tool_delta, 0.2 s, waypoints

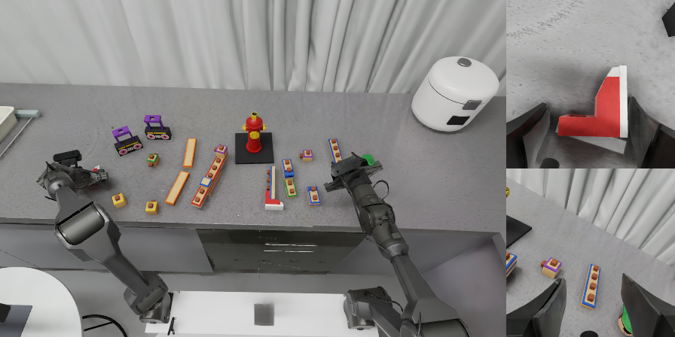R 268 697 489, -10 32 94, 88 -42 23, 54. L -545 852 515, -12 87 49, 98 1 22, 79. Camera 870, 0 83 55, 100 0 0

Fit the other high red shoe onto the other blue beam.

R500500500500500500502 L497502501500501500501
